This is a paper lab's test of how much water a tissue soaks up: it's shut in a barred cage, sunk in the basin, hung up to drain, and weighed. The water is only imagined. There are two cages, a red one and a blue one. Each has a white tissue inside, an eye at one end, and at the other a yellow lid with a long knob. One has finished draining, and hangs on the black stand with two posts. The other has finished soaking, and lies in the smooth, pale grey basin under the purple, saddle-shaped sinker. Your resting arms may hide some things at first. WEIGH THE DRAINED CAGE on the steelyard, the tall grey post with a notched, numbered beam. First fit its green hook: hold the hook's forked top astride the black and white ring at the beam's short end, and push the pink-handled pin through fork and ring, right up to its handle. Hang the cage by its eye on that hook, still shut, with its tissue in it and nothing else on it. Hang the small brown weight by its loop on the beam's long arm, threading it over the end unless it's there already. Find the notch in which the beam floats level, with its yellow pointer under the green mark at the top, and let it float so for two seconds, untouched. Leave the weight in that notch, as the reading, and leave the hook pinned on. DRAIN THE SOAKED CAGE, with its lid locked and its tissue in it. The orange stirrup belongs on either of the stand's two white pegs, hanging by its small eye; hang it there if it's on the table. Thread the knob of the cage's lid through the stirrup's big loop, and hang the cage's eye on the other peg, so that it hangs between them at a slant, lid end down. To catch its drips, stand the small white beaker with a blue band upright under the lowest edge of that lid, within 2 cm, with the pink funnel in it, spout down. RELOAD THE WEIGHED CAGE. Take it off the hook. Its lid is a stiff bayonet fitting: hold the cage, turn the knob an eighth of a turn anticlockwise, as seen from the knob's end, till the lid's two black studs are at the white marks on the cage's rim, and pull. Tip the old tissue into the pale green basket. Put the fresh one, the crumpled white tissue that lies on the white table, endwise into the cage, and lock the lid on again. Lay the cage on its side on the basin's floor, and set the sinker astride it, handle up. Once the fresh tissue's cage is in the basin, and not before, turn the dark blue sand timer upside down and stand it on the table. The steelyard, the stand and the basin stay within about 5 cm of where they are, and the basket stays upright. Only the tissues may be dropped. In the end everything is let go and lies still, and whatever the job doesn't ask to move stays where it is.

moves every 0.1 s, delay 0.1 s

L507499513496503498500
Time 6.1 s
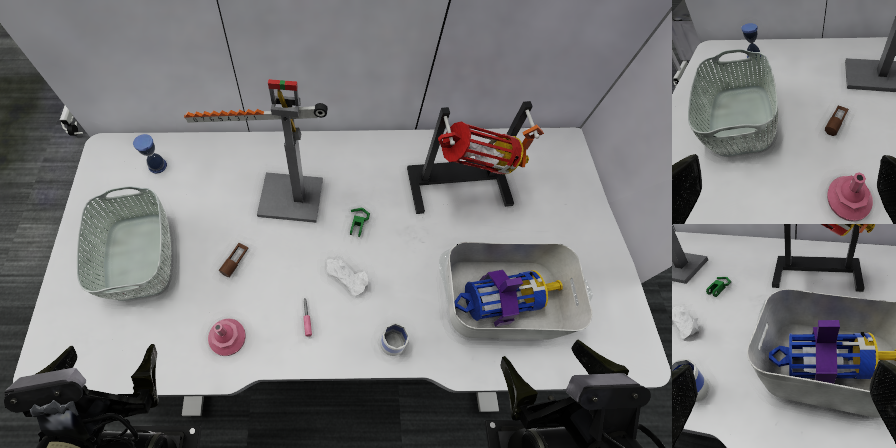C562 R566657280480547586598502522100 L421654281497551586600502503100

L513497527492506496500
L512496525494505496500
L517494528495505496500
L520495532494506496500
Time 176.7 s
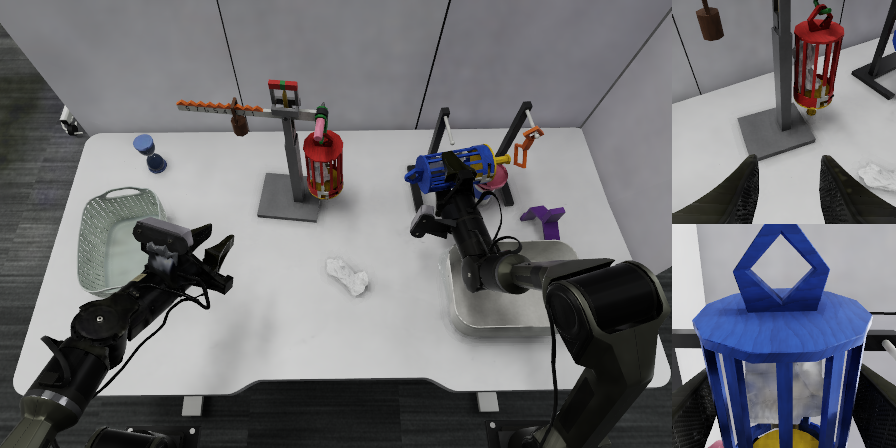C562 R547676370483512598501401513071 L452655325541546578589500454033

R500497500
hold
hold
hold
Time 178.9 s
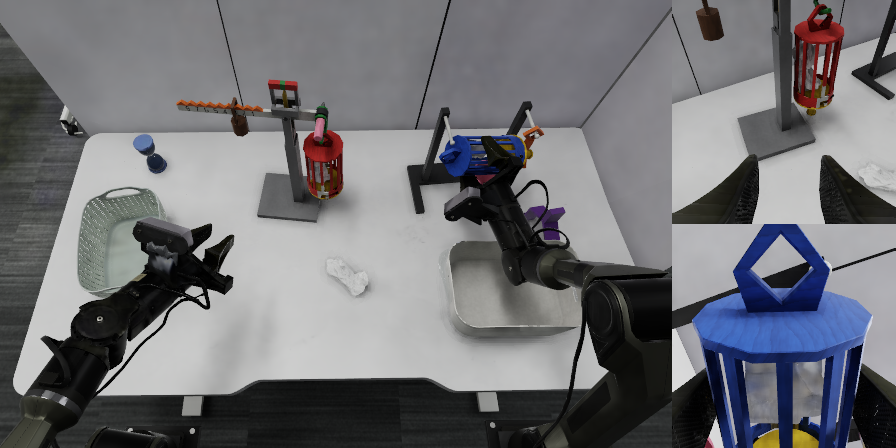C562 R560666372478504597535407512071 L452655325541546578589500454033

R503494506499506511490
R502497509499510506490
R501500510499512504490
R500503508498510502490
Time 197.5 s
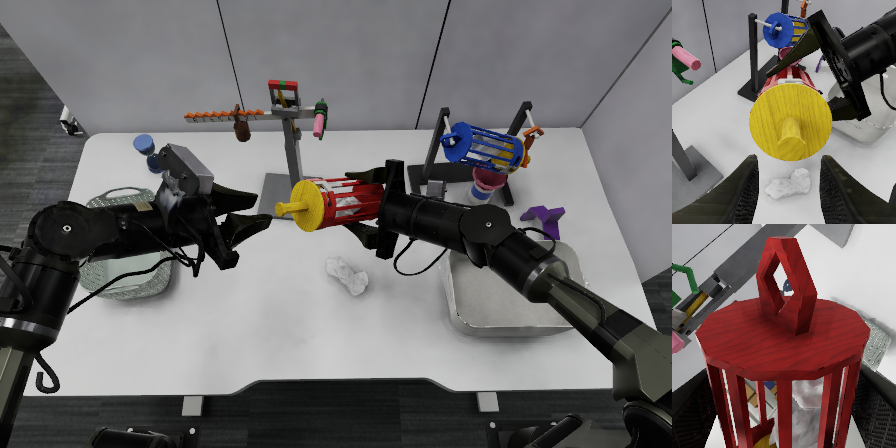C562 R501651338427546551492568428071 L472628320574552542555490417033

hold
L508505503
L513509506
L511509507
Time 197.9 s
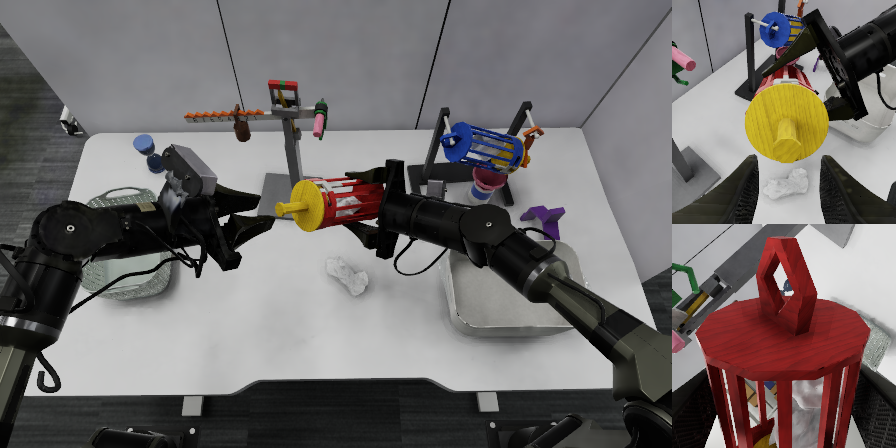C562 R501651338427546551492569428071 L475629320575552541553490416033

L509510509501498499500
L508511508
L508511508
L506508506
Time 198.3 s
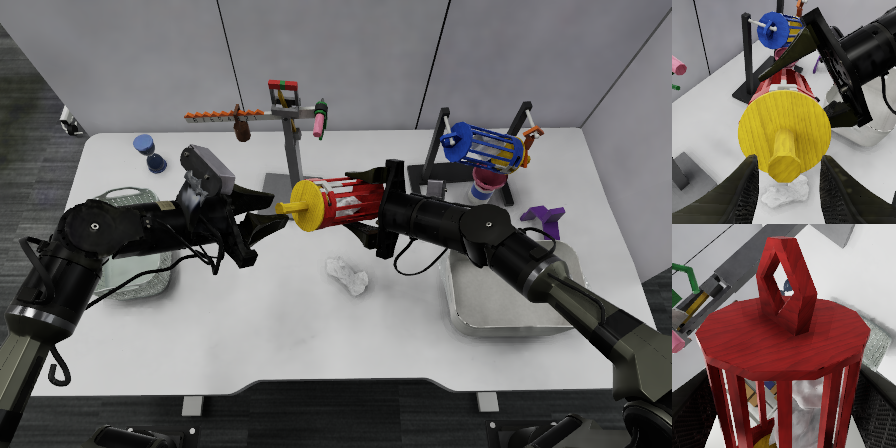C562 R501651338427546551492569428071 L478631322575552541553490416033

L505506506
L505506506
L506506506
L506507506
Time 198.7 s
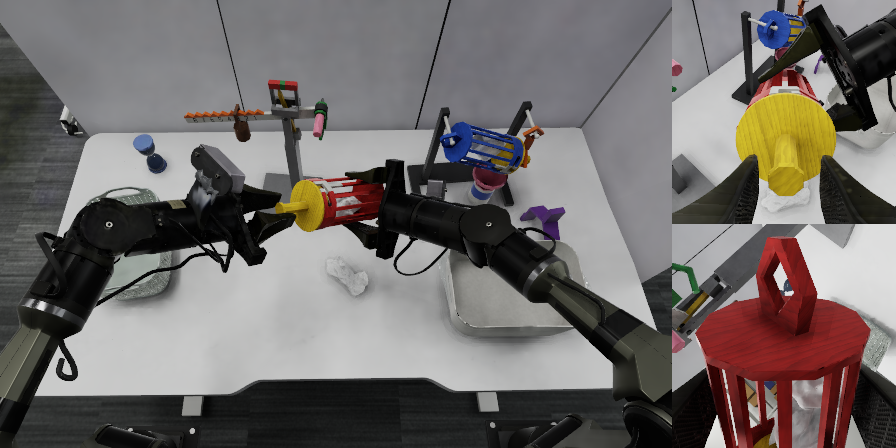C562 R501651338427546551492569428071 L480633323575552541554490416033

L505506505
L502504504
L501503503
L500503502
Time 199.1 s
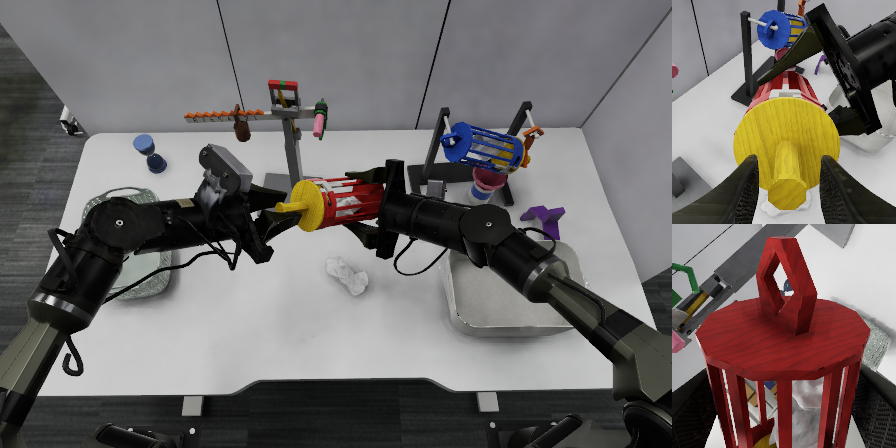C562 R501651338427546551492569428071 L481634324575552541554490416033

L500503502
L500503502
L500503502
L500502501500499500466
L500501501500499500466
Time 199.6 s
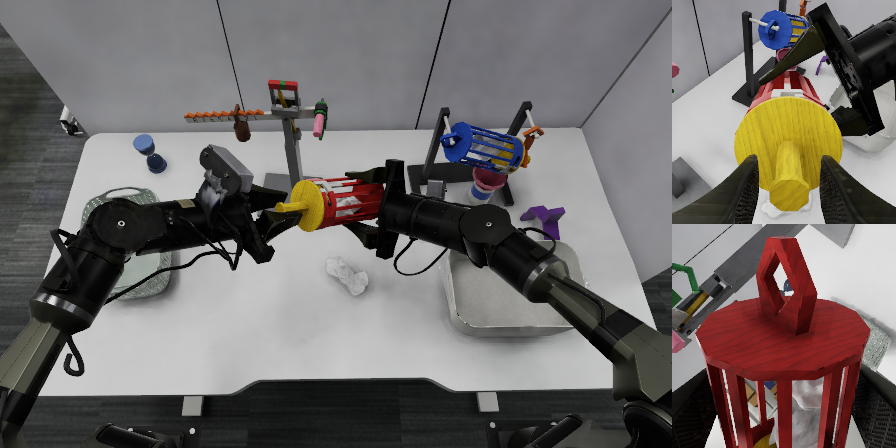C562 R501651338427546551492569428071 L481634324574552542554490417017

L500501500500499500482
L500501500500499500483
L500500500500499500483
L499500500500500500483
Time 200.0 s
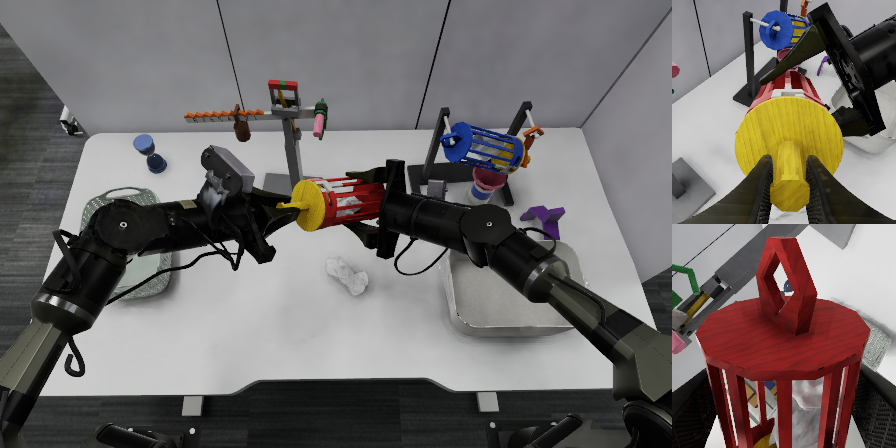C562 R501651338427546551492569428071 L482635324574552543555490417017

hold
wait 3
L500500500489493494490
L500500499478485487490
L500500499469479482490
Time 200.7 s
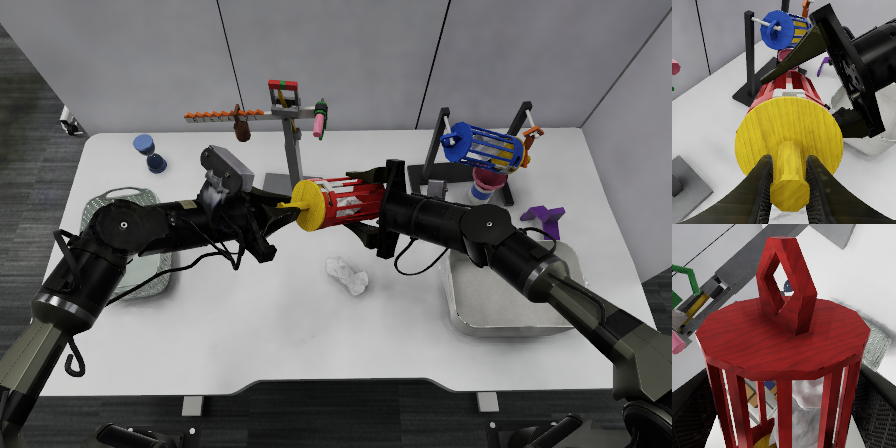C562 R501651338427546551492569428071 L482635324574552543559480421017

L500500500466477481490
L500499500466477481490
L499499500466477481490
L500499500477485487490
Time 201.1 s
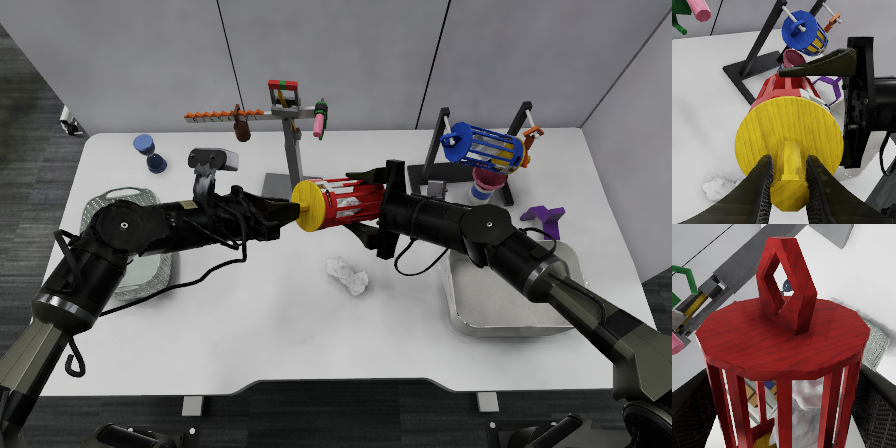C562 R501651338427546551492568427071 L482635324574552542567438458017

L500499500489492494490
L495496498497498499490
L491493496
L488490492
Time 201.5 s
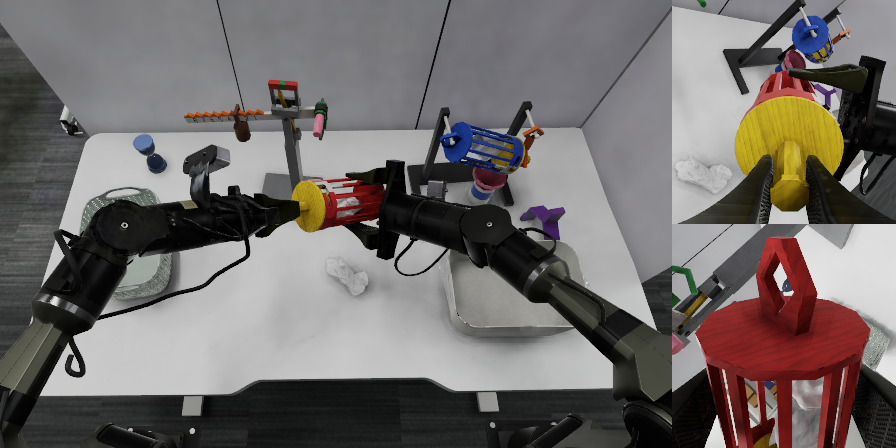C562 R501651338427546550493568427071 L481635324574552542566433465017

L485487492
R502499502 L482484491
R502499503 L481483491
R501499502 L486486494503500501490
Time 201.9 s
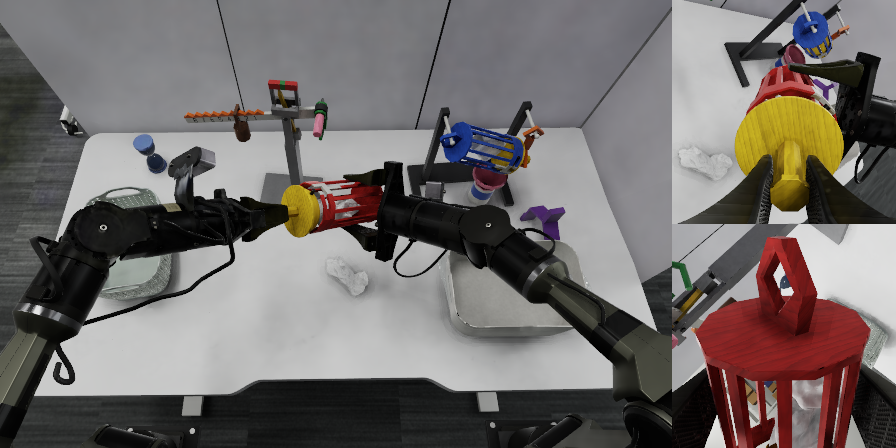C562 R501651338426546550492568427071 L476632321574553541566433467017

L494488496503500501490
L498490497503501501490
L499491498503501501490
L499491498503501501490
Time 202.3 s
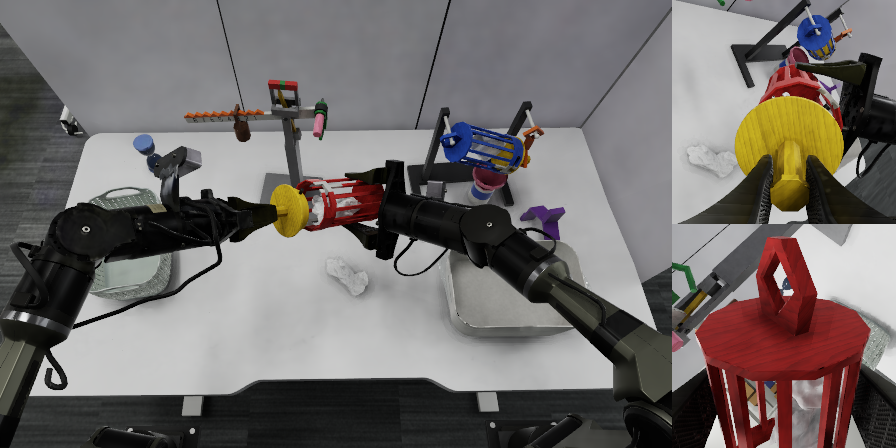C562 R501651338427546550492568427071 L474632321574553542567433467017

L499491498503501500490
L500493498
L500496499
L500498500
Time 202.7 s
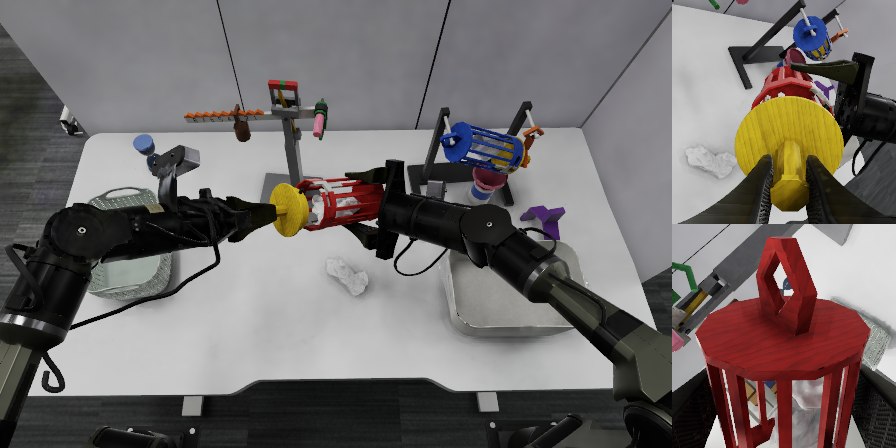C562 R501650338427545550492568427071 L474630320574552542566434466017

hold
hold
hold
R491509509502502495490 L495495495500499500490
R482518517505504491490 L489492490
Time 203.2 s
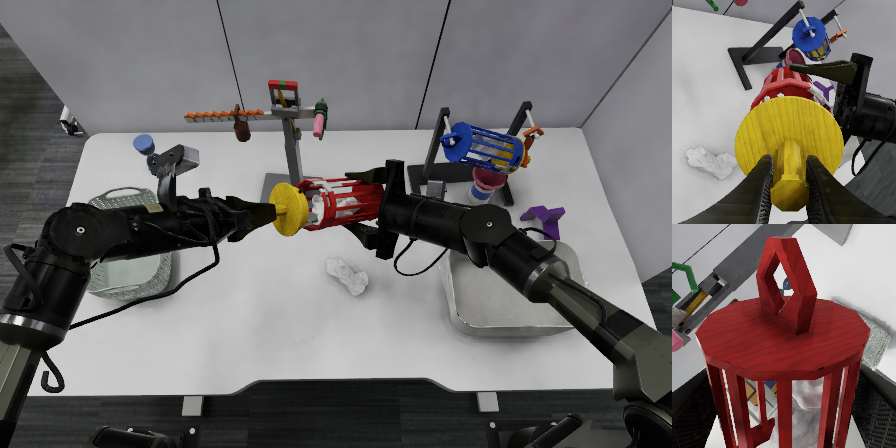C562 R500650340428546553492570429071 L473629320574552543566434465017

R484518514504504492490 L491493491
R478521514505503491490 L494495490499498500490
R472521515507503491490 L497497490498497500490
R466521518510503490490 L497498488498496500490
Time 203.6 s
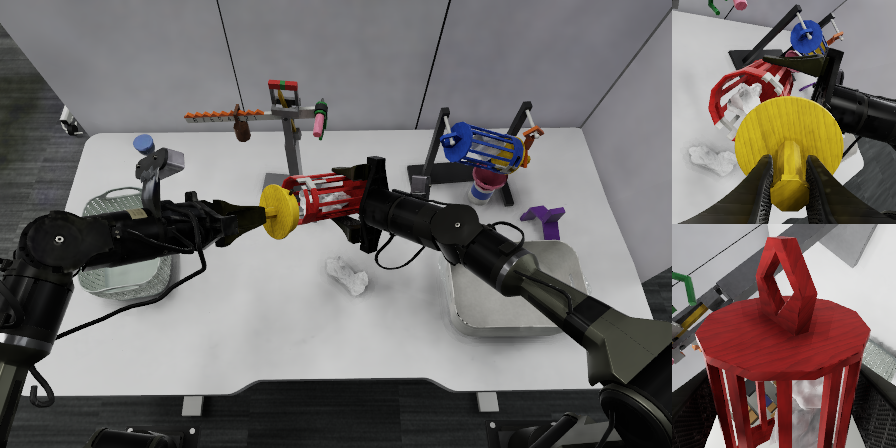C562 R494655344434548558496575433071 L471626317573551544567434465017

R462519514512503491490 L498501491498497500490
R459516511514502492490 L499504495
R458513508515501494490 L500507498
R457509503516500497490 L500507500
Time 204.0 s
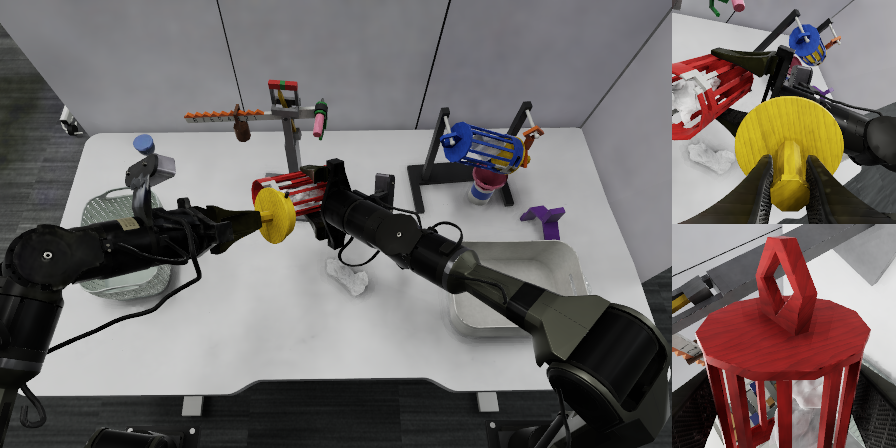C562 R481660348440545566502584445071 L471624315573551546567434466017

R456506499517500499490 L500507500
R455504495518499500490 L500507500
R469502496512500500490 L500505500
R469503496512499501490 L500503501
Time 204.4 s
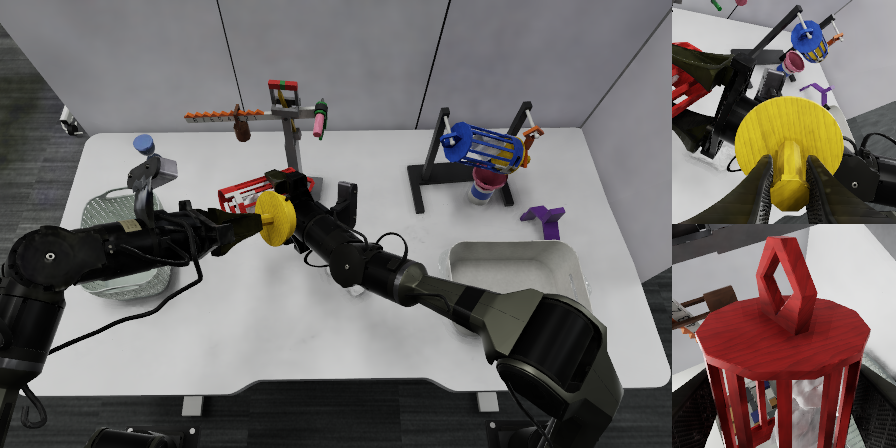C562 R467662347440533573502592460071 L471626314573552545568434467017

R465503496514499502490
R460504495516498502490
R457506495517497502490
R456507497518497503490
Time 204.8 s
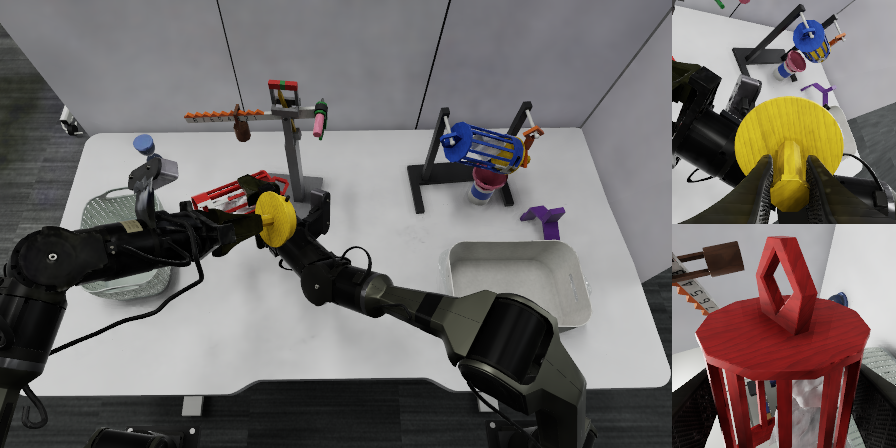C562 R455663347438520576501597475071 L471626315572552545568434468017

R460507498517498503490
R461509501517499503490
R460511504518499502490
R464511505518499502490
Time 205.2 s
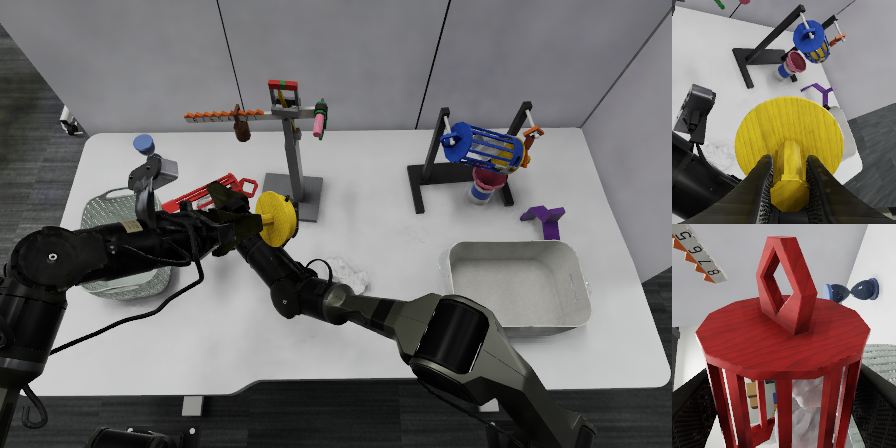C562 R442667348436504577496600492071 L471626315572552546568434468017

R463512506519499501490
R462513506520499500490
R466511505518499500490
R469507501519499496490
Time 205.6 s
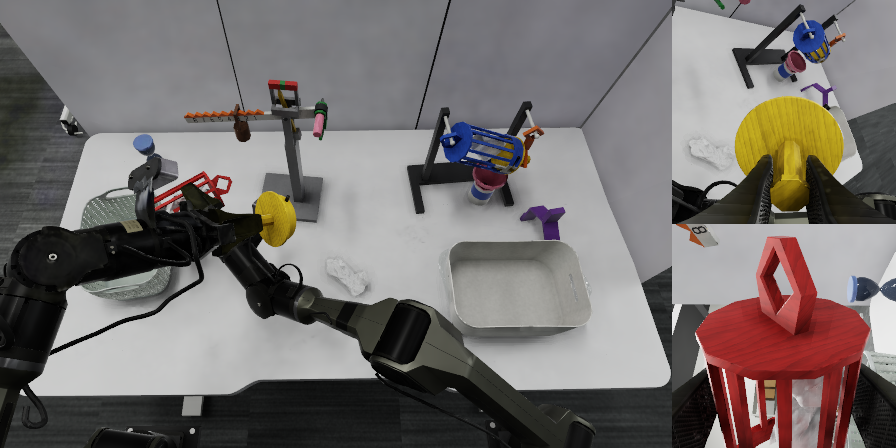C562 R429672352435486575494599514071 L471626315572552546568434468017

R470502499521499492490
R475495495522499487490
R480492491521499483490
R484491487519500481490
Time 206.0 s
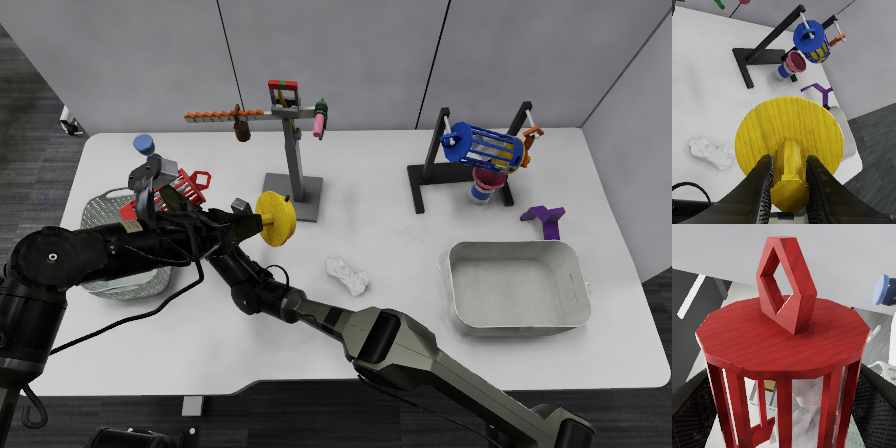C562 R422669352432477570505593536071 L471626315572552545568434468017

R487489486519500480490
R487488484518500480490
R487484482519500480490
R486483481519500481490
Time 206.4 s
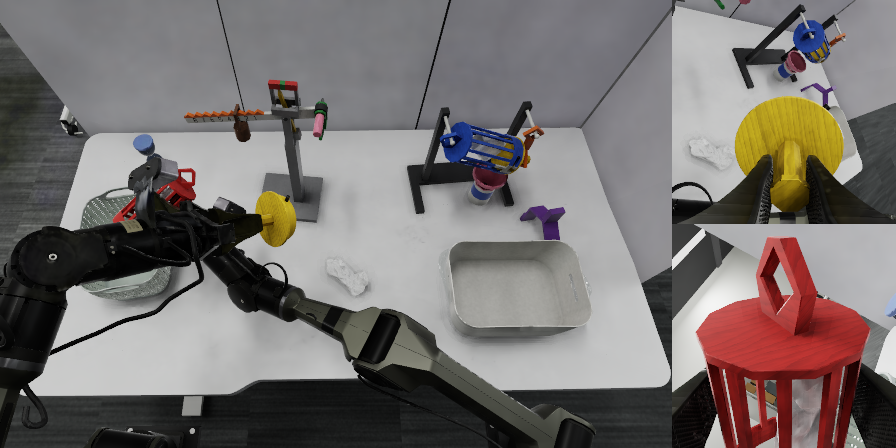C562 R419666349428477566521583551071 L471626315572552545568434468017

R486485480519500481490
R485488479519500481490
R485487478520500481490
R485487477521499482490
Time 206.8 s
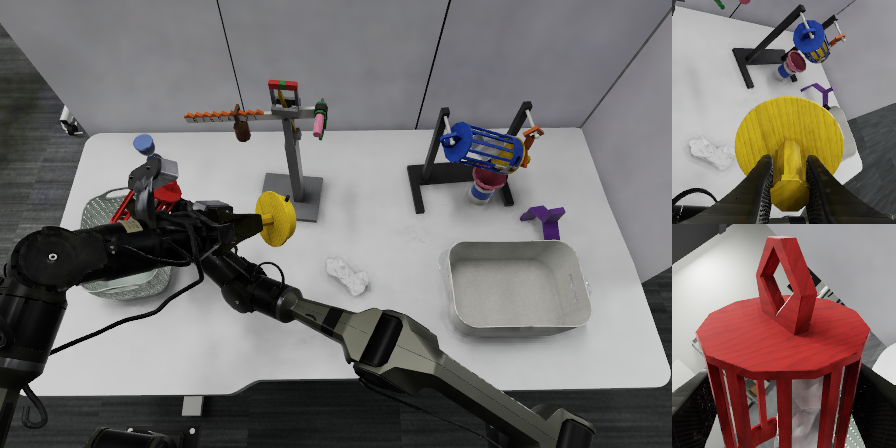C562 R415662344424479561536565567071 L471626315572552545568434468017

R485486477521499483490
R489488483515499489490
R490489484513500490490
R490489484513500491490
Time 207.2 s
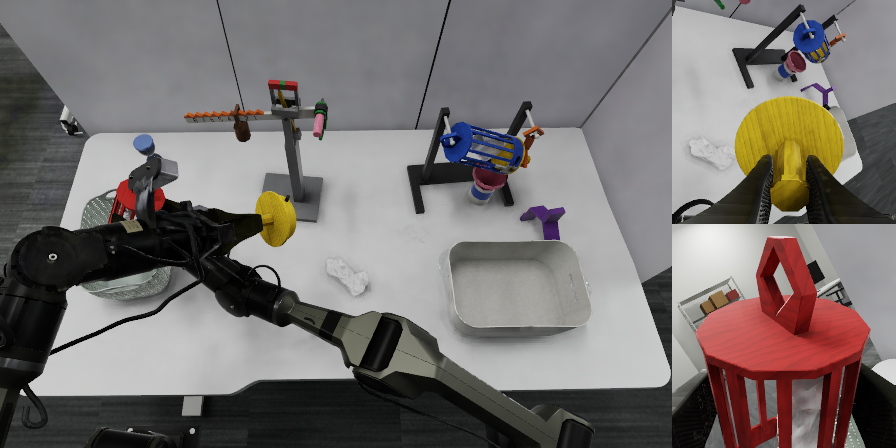C562 R411660340420480557544546577071 L471626315572552546568434468017

R490490484513499491490
R492490487509499493490
R493493488508499494490
R493493488508499494490
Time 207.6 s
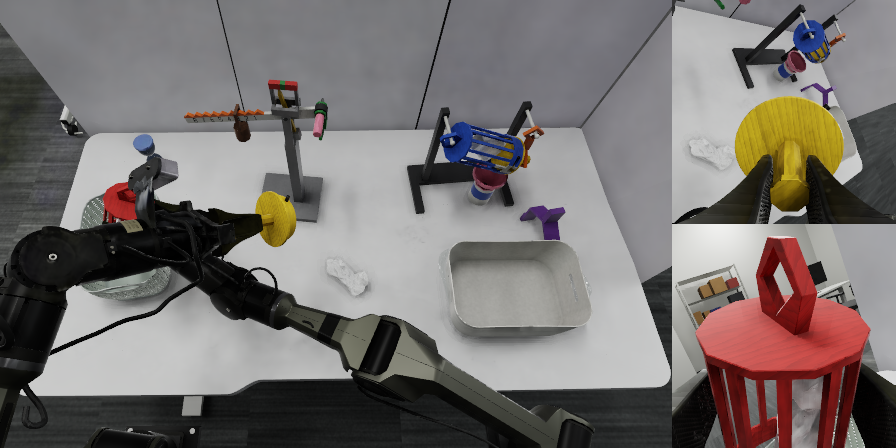C562 R409659337418482554547533582071 L471626315572552546568434468017

R493492488509499494490
R493491487509499494490
R493492488508499495490
R495494490505499497490
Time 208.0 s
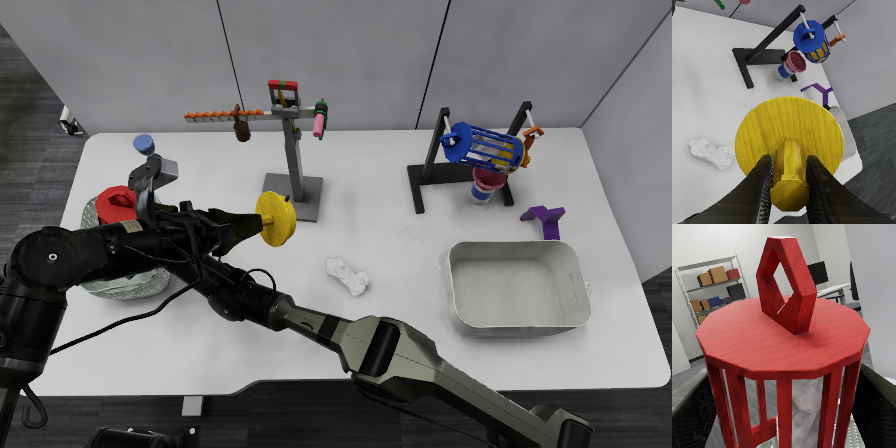C562 R408658335417482552548524584071 L471626315572552546568434468017

R496494492503500498490
R497497494
R498496495
R498497495
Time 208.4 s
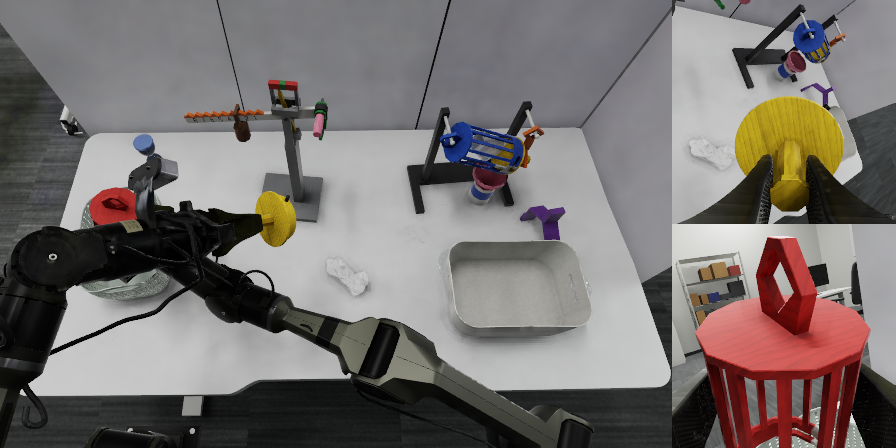C562 R407657334416482552549520585071 L471626315572552546568434468017

R498497496
R498497496
R499497497
R500497499
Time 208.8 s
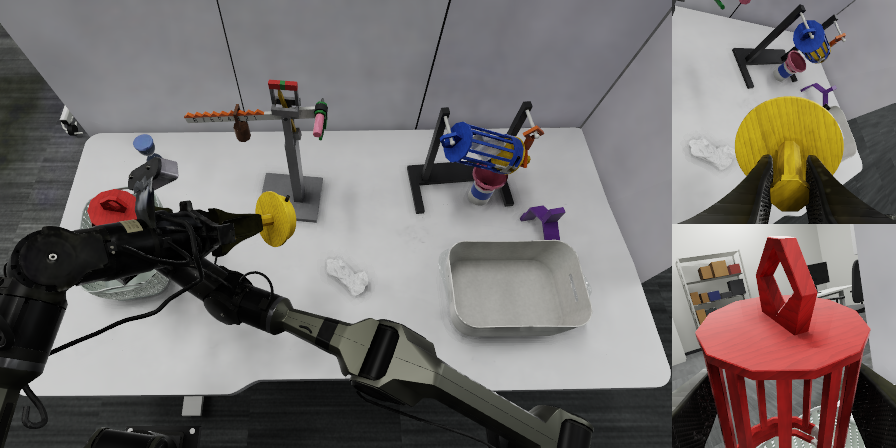C562 R407657332416483552548520585071 L471626315572552546568434468017

R501498500
hold
hold
R500503501
